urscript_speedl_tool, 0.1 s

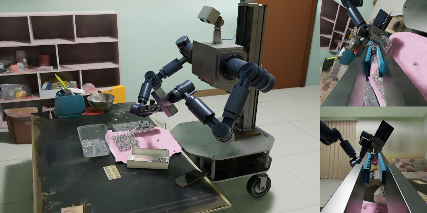R -17 641 1772, 27 -47 -84, -95 1 -31, 12. L -11 633 1747, -27 47 84, 60 77 -24, 9. Camera 848, 0 34 94, 100 0 0

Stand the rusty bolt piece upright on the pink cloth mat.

speedl(in_tool([0.003, 0.004, 0.001, 0.00, 0.00, 0.00]), a=5) # right
rq_move(255) # right
speedl(in_tool([0.000, 0.000, 0.000, 0.00, 0.00, 0.00]), a=5) # left
rq_move(255) # left
